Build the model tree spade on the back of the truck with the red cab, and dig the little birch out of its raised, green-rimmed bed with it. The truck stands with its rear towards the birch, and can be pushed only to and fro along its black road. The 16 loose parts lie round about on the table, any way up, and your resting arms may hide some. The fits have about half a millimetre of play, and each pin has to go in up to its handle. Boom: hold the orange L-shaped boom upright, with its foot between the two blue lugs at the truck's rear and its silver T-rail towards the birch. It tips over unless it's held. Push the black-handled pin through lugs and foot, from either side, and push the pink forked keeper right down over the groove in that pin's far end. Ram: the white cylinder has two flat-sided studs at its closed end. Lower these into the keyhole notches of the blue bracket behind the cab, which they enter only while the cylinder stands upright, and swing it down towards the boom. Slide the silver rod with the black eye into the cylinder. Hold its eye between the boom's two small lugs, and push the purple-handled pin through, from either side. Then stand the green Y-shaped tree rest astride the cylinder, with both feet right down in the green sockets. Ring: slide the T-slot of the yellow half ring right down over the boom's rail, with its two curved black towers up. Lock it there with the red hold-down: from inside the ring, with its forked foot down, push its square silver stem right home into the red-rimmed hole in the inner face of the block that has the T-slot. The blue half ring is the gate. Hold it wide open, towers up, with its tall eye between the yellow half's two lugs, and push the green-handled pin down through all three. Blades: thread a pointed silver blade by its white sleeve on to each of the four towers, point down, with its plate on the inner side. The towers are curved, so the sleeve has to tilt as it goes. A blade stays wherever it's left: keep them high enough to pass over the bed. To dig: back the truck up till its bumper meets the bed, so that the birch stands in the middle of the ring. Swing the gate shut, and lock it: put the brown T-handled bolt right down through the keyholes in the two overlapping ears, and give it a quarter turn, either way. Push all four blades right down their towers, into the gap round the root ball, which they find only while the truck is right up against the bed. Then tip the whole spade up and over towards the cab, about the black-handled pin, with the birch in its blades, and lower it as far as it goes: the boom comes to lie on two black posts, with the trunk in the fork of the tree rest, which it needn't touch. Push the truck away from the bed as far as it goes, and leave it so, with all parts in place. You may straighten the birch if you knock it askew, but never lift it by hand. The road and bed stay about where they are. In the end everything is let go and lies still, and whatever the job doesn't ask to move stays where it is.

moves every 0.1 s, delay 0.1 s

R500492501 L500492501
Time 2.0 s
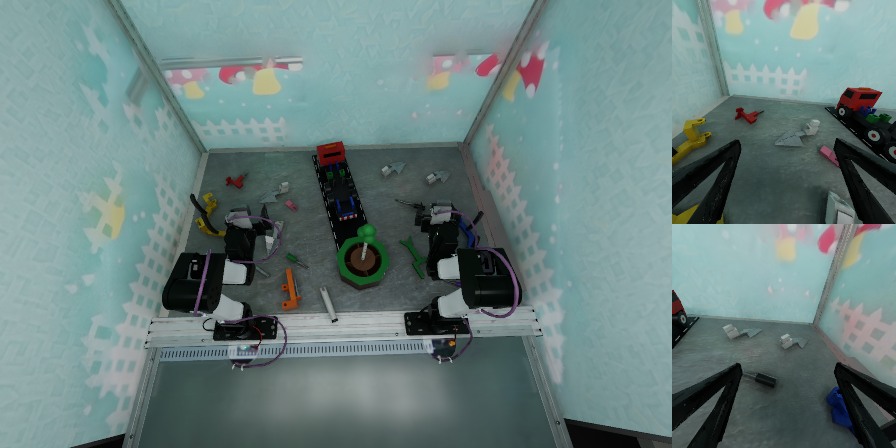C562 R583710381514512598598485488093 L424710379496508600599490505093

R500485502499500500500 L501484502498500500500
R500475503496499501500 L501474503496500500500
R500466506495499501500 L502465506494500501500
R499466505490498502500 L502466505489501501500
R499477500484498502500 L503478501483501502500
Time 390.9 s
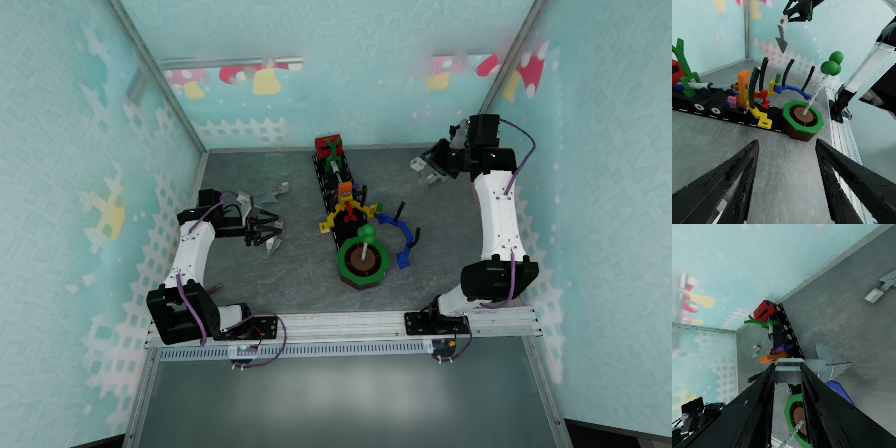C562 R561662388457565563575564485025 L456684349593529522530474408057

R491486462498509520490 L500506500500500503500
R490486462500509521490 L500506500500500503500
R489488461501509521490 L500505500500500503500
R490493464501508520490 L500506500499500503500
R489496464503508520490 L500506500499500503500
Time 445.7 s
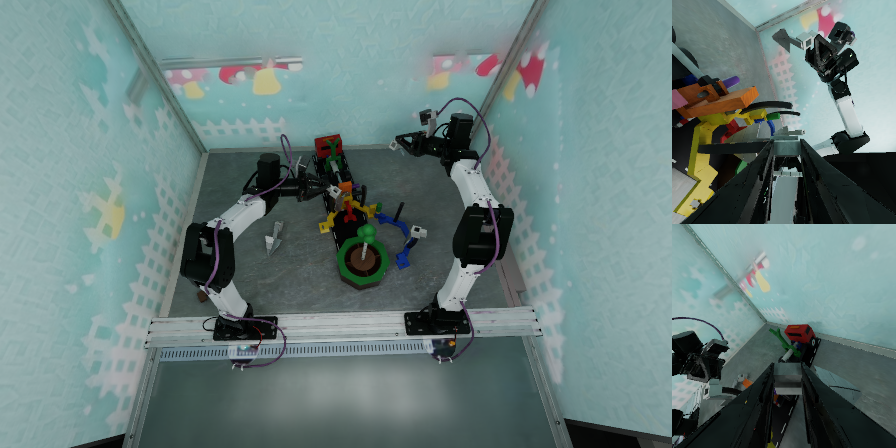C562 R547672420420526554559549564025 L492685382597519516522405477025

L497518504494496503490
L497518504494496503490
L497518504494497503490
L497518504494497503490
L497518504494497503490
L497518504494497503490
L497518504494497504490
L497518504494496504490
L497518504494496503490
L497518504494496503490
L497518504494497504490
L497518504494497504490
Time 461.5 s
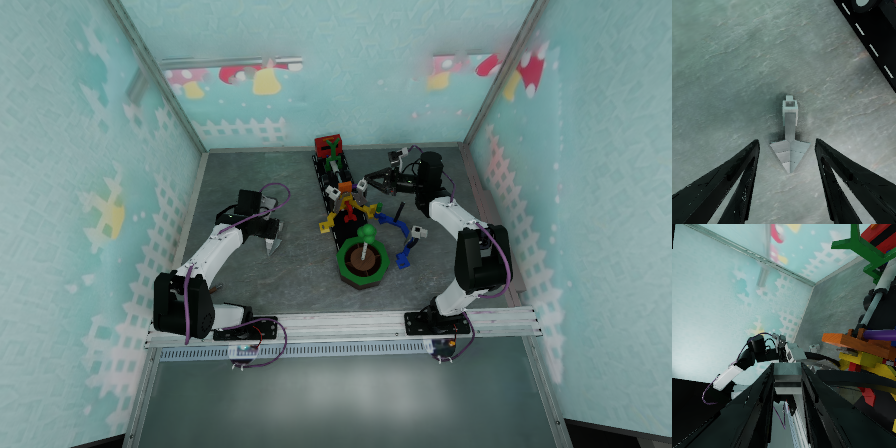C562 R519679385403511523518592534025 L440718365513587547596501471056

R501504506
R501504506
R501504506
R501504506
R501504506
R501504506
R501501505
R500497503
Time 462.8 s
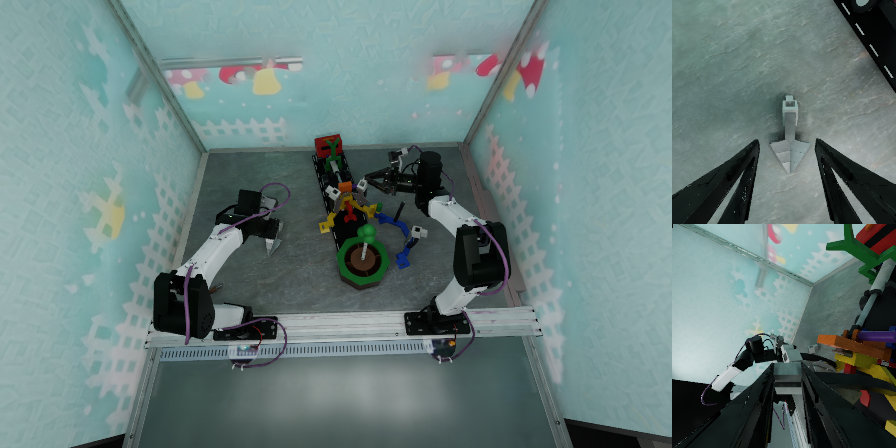C562 R520681386403511523518593533025 L440718365513587547596501471056

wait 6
R501500501
R502502502
R501502502
R501502502
R500502501
R500503501
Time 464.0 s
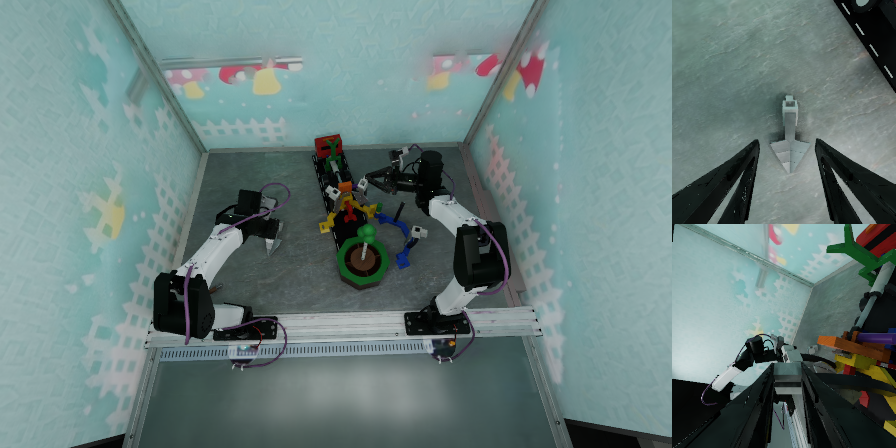C562 R520680387403511523518592534025 L440718365513587547596501471056

R500503501
R500503501
R500503501
R500503501
R500503501
R500503500
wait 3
R500503501
R501506502
R501507502
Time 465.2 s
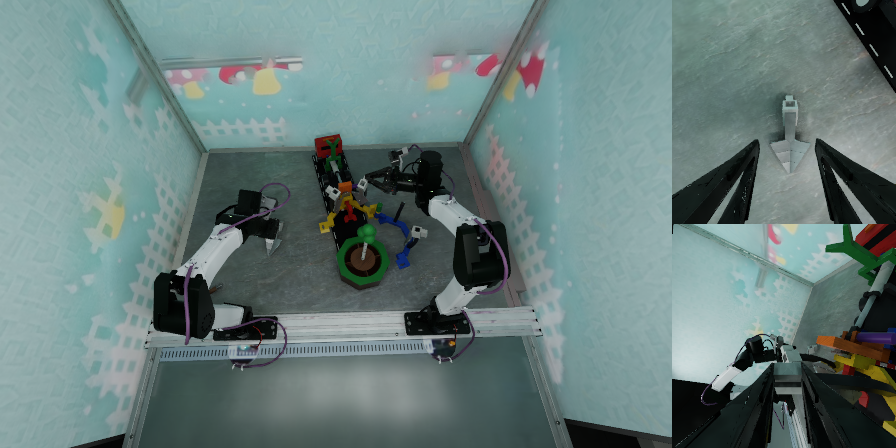C562 R520681387403511523518593533025 L440718365513587547596501471056

R502509503
R502508502
R502508503
R501507503
R500504501
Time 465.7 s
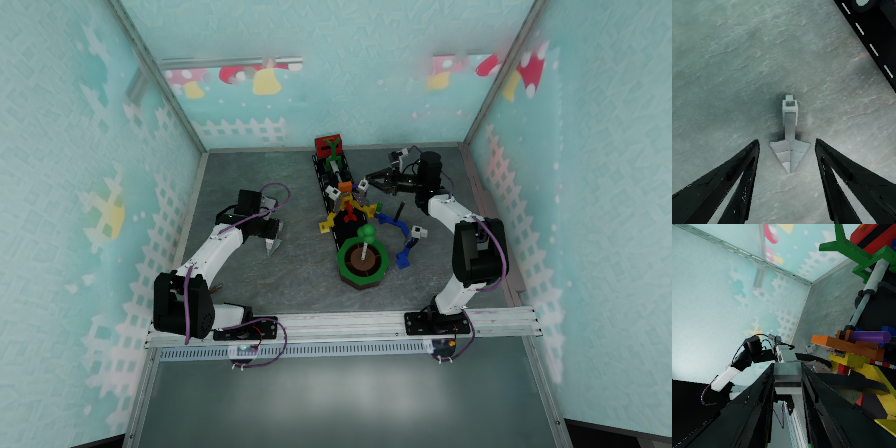C562 R521684388403511523518593532025 L440718365513587547596501471056

R500502500
hold
R500502500
R500502500
R500502500
R500502500
R500502500
R500502500
R500502500
R500502500
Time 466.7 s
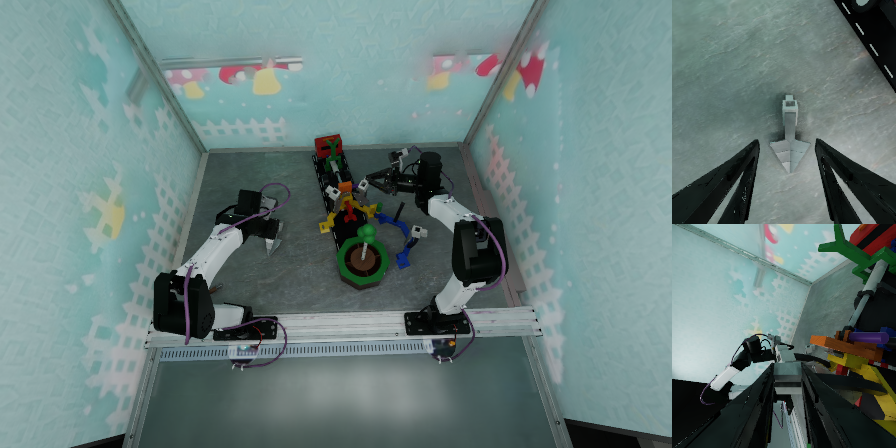C562 R521684388403511522518593532025 L440718365513587547596501471056

R500502500
R500502500
R500502500
R500502500
R500502500
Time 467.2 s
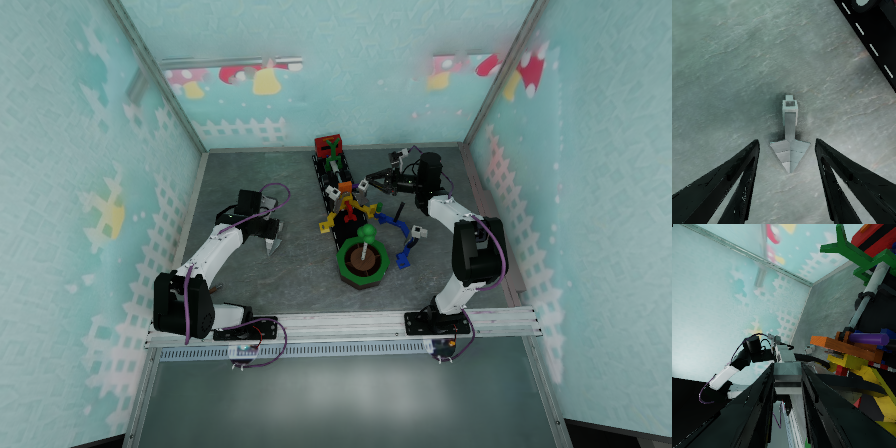C562 R521684388403510522518592534025 L440718365513587547596501471056

R500502500
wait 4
R500503501498501500490 L502509504
R501506502 L504519507
R501508503496502500490 L506527510500500500492
R502509503496502500490 L507528513501500499492
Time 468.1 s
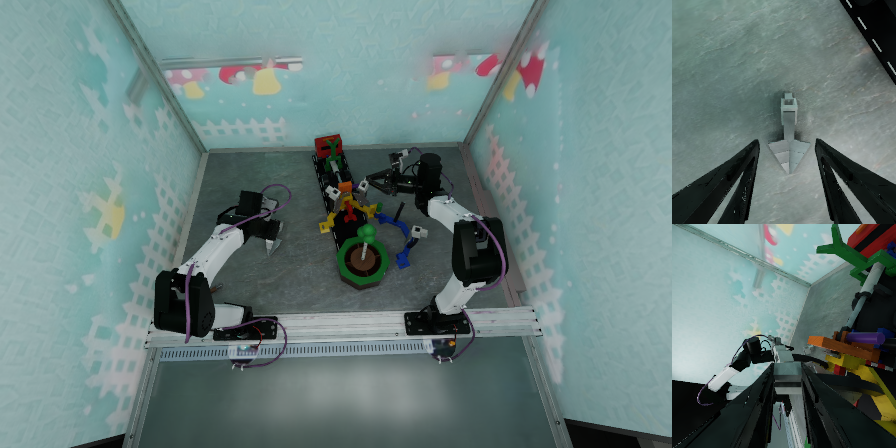C562 R521685388404511524519593533025 L440721365513588545596501471055

R501508503496501500490 L506517515503500499494
R502510503496502500490 L505511517505499499500
R503512504495502500490 L505507517505499499500
R503513504494502500490 L504506514505499499500
R503515504493502500490 L502507513504499499500
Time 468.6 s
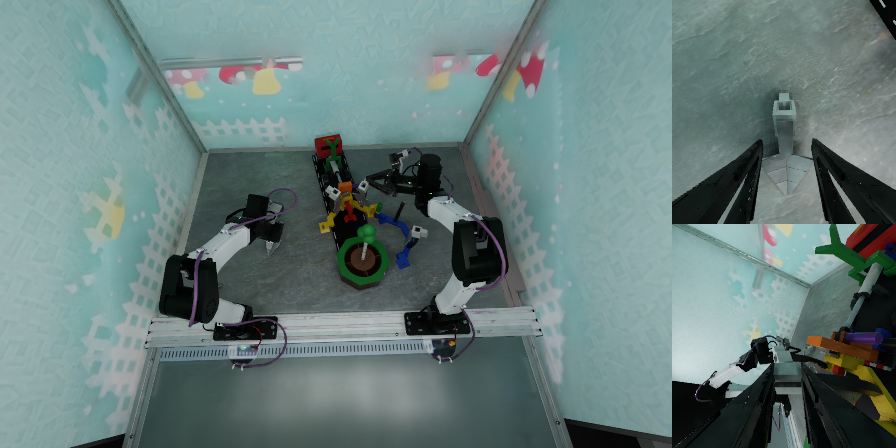C562 R521685388404511524519592533025 L442729367513589544595501469049

R503517505492502501490 L502506512504498499500
R503518505492502501490 L502506513503498499500
R503519505491501502490 L502507512503498499500
R503520505490501503490 L501507512503499499500
R503517505491501502490 L501505511503499499500
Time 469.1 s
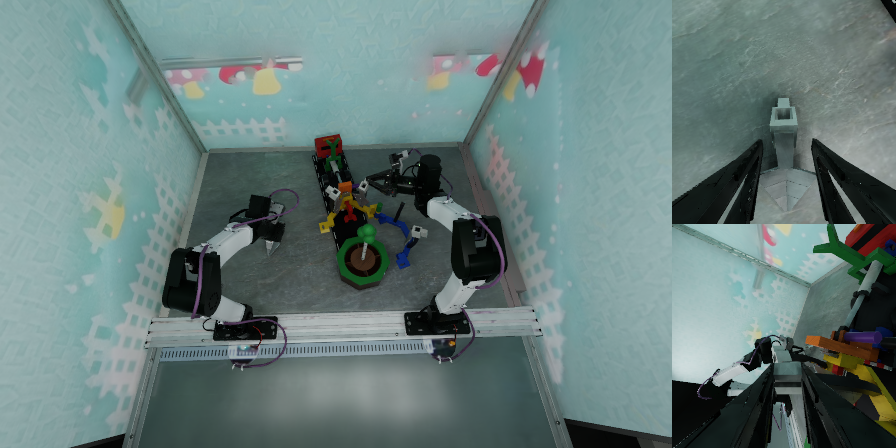C562 R521687389403510523517593531025 L443733369514589544595501469049

R501512503493500503490 L501502509503499499500
R500507502494499503490 L501500508
R500507501495499503490 L500499507
R500507501495500502490 L500500506
R500507501496500501490 L500500506
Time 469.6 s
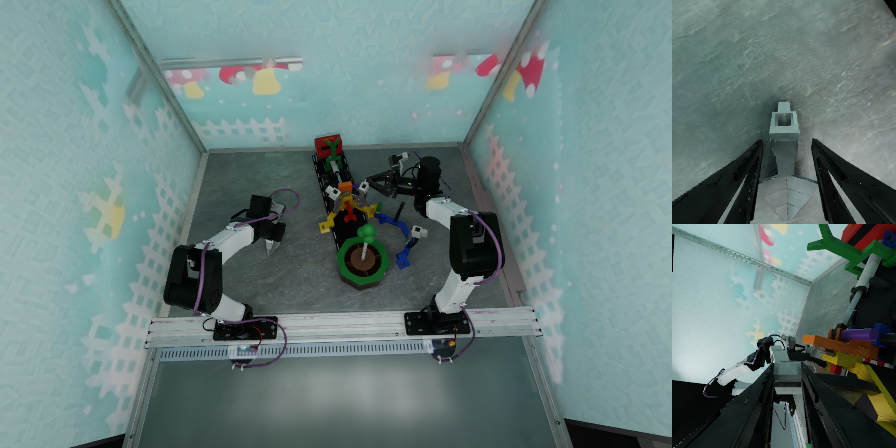C562 R522688389403508522515595528025 L443733370514588545595501469049

R500507501496500501490 L500500506
R500507501496500500490 L500500505
R500506502496500500490 L500500505
R500507502496500500490 L500500505
R500507502496500500490 L500499506
R500507502496500500490 L500499506
R500507502496501500490 L500500505
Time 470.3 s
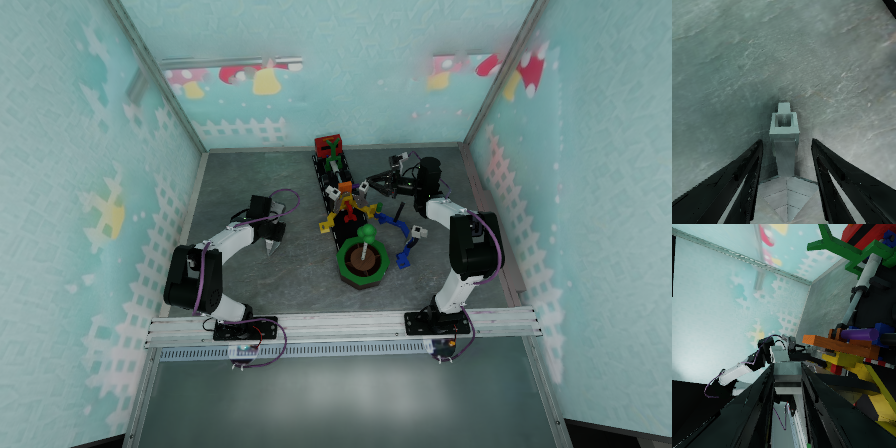C562 R522688389403508522514595528025 L443734370514588545595501469049

R500507502496501500490 L500500504
R500506502497500500490 L500500504
R500506501497500500490 L500500504
R500506501497500500490 L500500504
R500506501497500500490 L500500504
R500506501497500500490 L500500504
R500506501497500500490 L500500504
R500506502497500500490 L500500503
R500506502497500500490 L500499503
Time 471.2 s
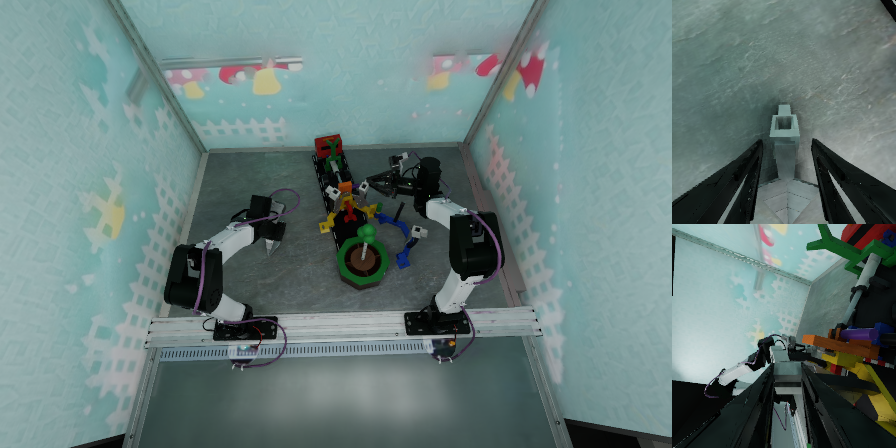C562 R522689389403508522514595528025 L443734370514588546595501470049

R500505501497500500490 L499499502
R500504501
R500503501
R500503501
R500503501
R500503501
R500503501498500500526 L500500500500500500460
R500502501498500500526 L500500500500500500460
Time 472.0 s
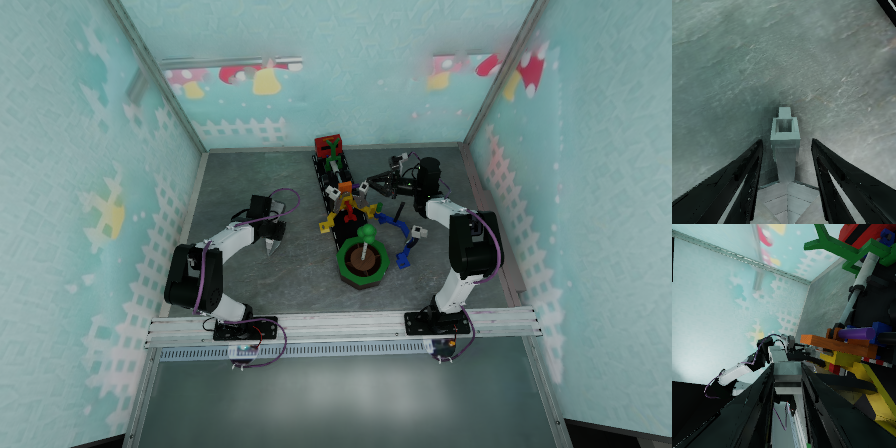C562 R522690390403508522514595527026 L443733371514587547595501470042

R500501500498500500524 L500500500500500500466
R500497499 L500500500500500500479
R500494499 L500500500500500500479
R500493499 L500500500500500500479
R500493499
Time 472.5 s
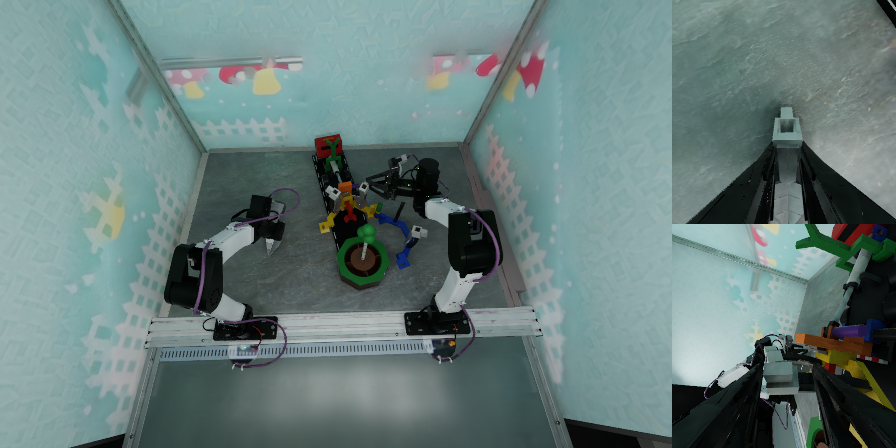C562 R522692390403509522515596524050 L443733371514587547595501470022

R500493499
R500493499
R500493499
R500493499
R500493499
R499493499
R500493499
R500493499
R499493499
R500493499
R500493499
R500493499
R500493499
R499493499
R500493499
R500493499
R500493499
R500493499
R500493499
R499494499
R500496500
R499498500
hold
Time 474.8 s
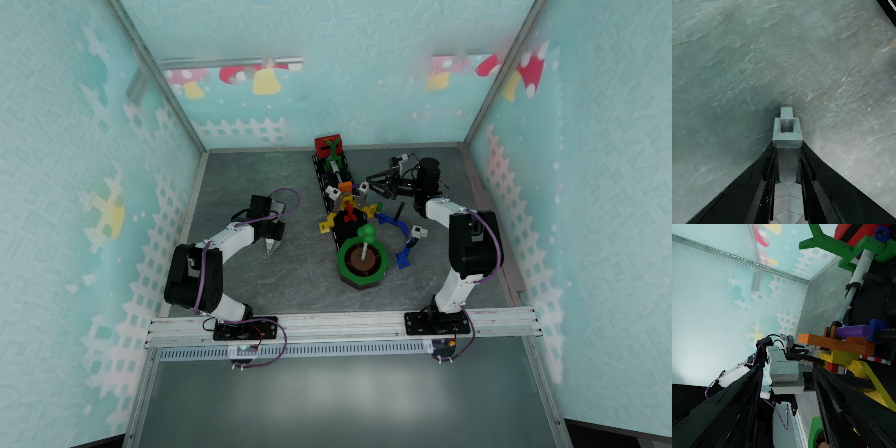C562 R522691390403509523514596524050 L443733371514587547595501470022

hold
R506498502 L501488500
R513496503 L501475501501500501490
R522494505 L504463504506505504490
R529493506 L507450509511508507490
R531488506 L511447512518512510490
R529483506500498499500 L512451513520515513490
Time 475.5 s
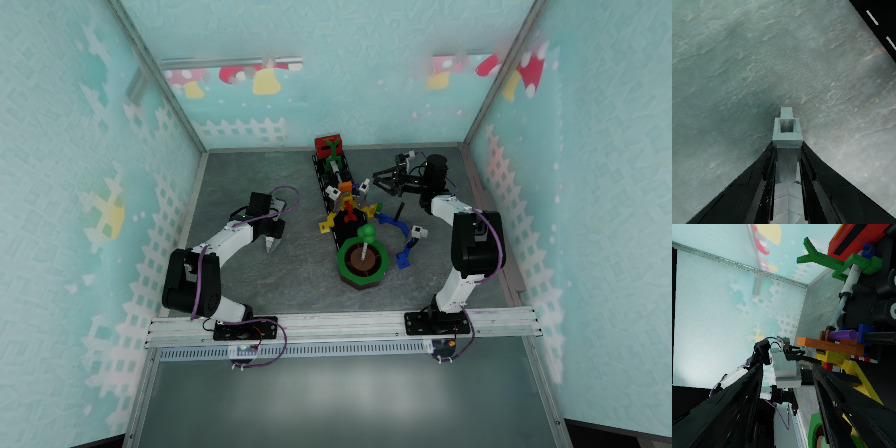C562 R527689392403509524515596523050 L444729371515587547595501468022

R512474504498497498500 L510461511520514514490
R496467502495496497500 L508466512519513513490
R484466498493495497500 L507469513519511512490
R475470493491496497500 L506471511519510511490
R466477488489496496500 L506473509518509511490
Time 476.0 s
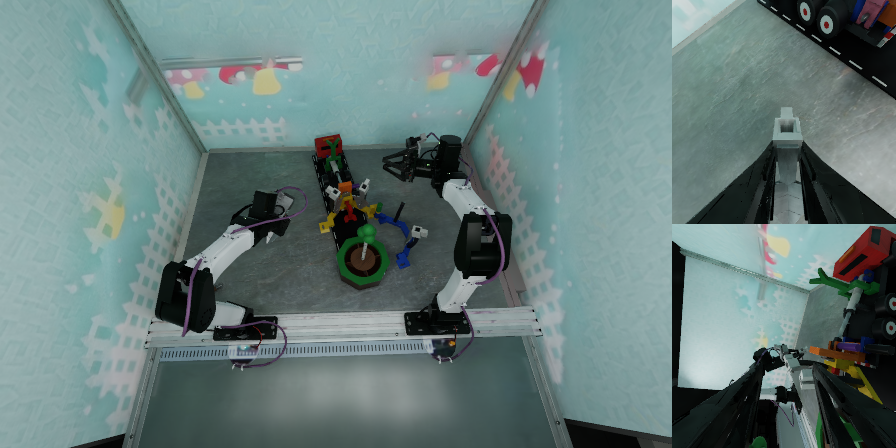C562 R534676397404510525517596524050 L449718374514579560587519454022

R462482486487497495500 L506473508519509511490
R472489490489499495500 L504475508516506509490
R473490489490500494505 L505474508516506509490
R471492486490501494505 L505473508517505509490
R465489483490501493500 L507471507518506509490
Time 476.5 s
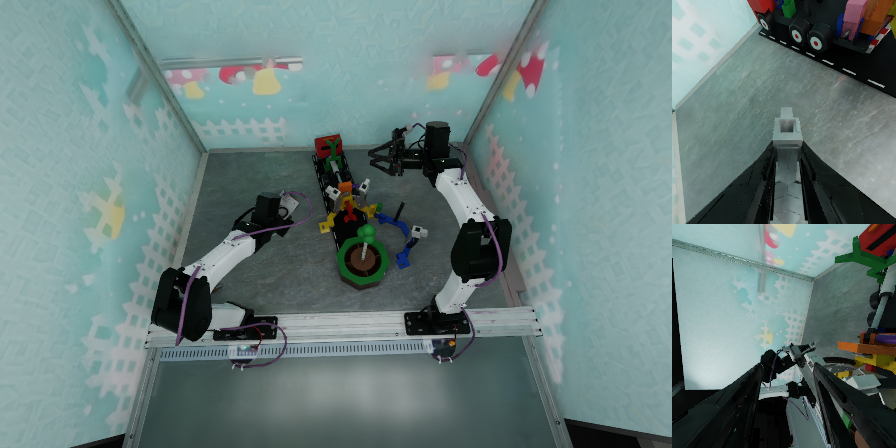C562 R521665393403517519520597516053 L452713375514570570579535449022

R469491484492500495500 L505474506516505508490
R470492482492501494500 L504472506517505508490
R471496481491502494500 L505471506518505508490
R466497479490502493500 L507470504519505509490
R471498482492501494500 L505471505517504507490
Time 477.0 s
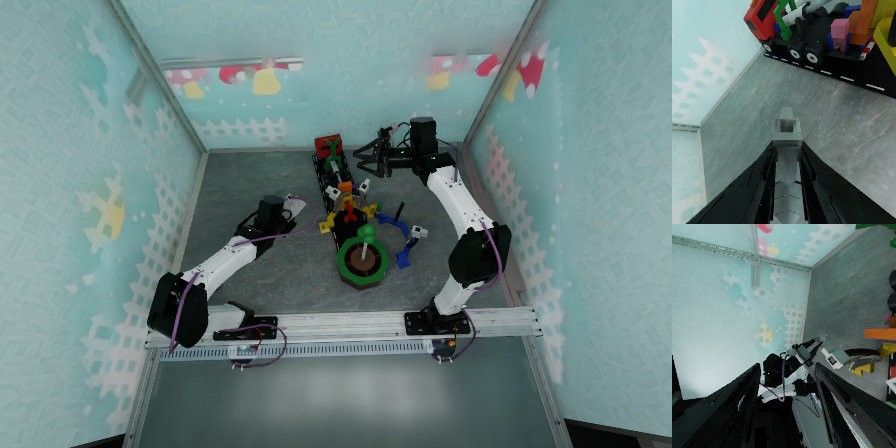C562 R511660387404523517525596509054 L455709375514563577572547449022

R471500480493501494506 L505468505518503507490
R472504479493502493506 L504467504519503508490
R468507475493502492500 L507466501521504509490
R463510471493501492500 L509461499523505510490
R463513472494502493500 L509457498526504510490
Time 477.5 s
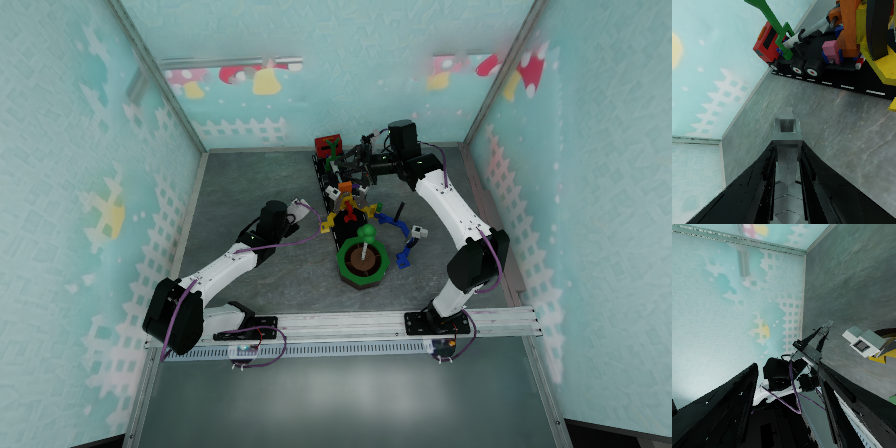C562 R499659377406531513532595502060 L459704375515552584563560451022

R474512482496503494500 L506460499523502508490
R478517487496504495500 L505456497525501509490
R480523491496504495500 L505453494527501509490
R481526494497503496500 L507449488529500510490
R482523497498502497500 L506446485530500509490
